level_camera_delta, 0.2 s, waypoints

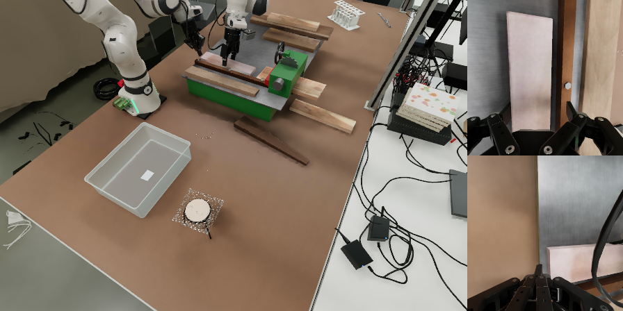R -184 742 1218, 28 95 -14, 83 -31 -46, 0. L -35 745 1123, -16 94 -30, -44 -34 -83, 88. Camera 868, -1 80 60, 100 1 0

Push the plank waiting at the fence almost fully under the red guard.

R500500500500500500501 L495498495497503501501
